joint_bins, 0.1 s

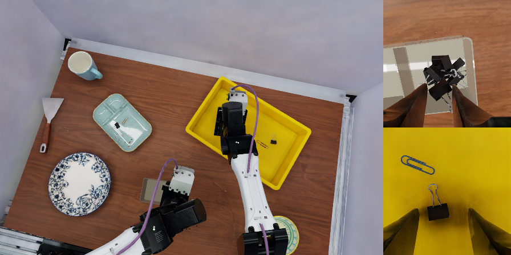R joints 19 142 122 -36 7 10, 560 -130 27, 56 6 -83, 10 -99 0, 46. L joints -54 111 85 -43 -24 -45, 284 -8 71, 51 -1 -86, -6 -100 -2, 23. Camera 347 -47 882, 20 5 -98, 21 -98 0

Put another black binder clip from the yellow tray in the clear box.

128 128 127 128 128 128 138 128 129 126 128 126 127 0
